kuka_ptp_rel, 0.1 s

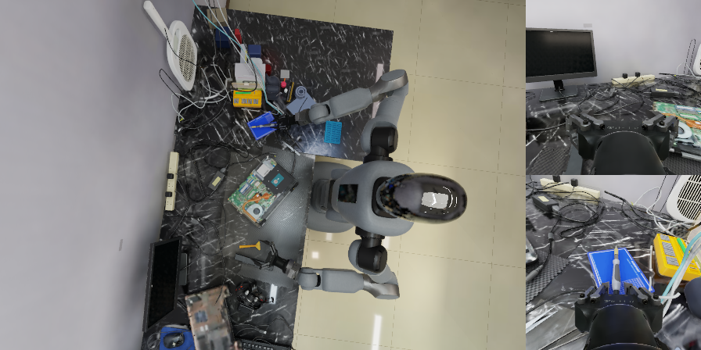R joints -103 31 30 116 45 -20 11, 416 -351 16, 77 10 -63, 24 -96 14, 29. L joints 111 -65 -57 -119 -29 10 23, 420 329 130, 92 -28 -27, -29 -96 0, 102. Camera 415 42 1419, 1 -7 -100, -99 -14 0

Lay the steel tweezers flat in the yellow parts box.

R: PTP_REL {A1 -2.90, A2 -0.75, A3 2.96, A4 1.71, A5 1.07, A6 -0.29, A7 0.17}
R: GRIP(30.2)
